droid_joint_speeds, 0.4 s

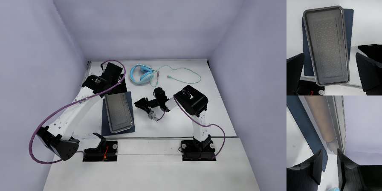R joints 38 124 50 49 -67 -104, 268 84 61, -29 94 -17, 12 21 97, 26. L joints -30 74 80 -62 -25 -33, 281 209 246, 64 13 -76, 19 -98 -1, 95. Camera -114 37 846, 51 0 -86, 0 -100 0

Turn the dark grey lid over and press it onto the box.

[0.00, -0.02, 0.01, -0.05, -0.01, -0.03, 0.73, 0.00, 0.00, 0.00, 0.00, 0.00, 0.00, 0.00]
